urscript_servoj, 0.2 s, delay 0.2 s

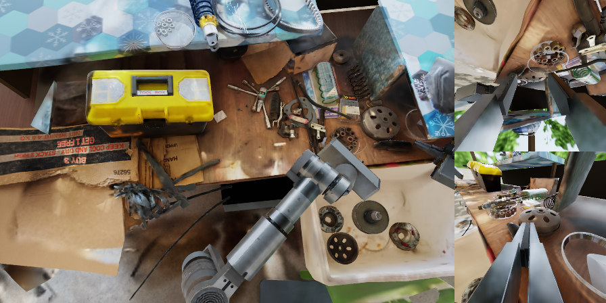R joints -14 58 19 -64 124 31 -52, 746 -163 66, 58 78 -26, 80 -60 1, 0. L joints -25 80 16 -54 59 -55 7, 678 64 118, 46 -48 -75, 73 68 1, 38. Camera 445 404 851, 31 3 -95, 4 -100 -2
servoj([-0.2405, 1.0091, 0.3358, -1.1194, 2.1579, 0.5432, -0.9002]) # right
rq_move(255) # right
servoj([-0.4443, 1.3885, 0.2803, -0.9435, 1.0328, -0.9528, 0.1215]) # left
rq_move(135) # left

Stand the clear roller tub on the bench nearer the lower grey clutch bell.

halt
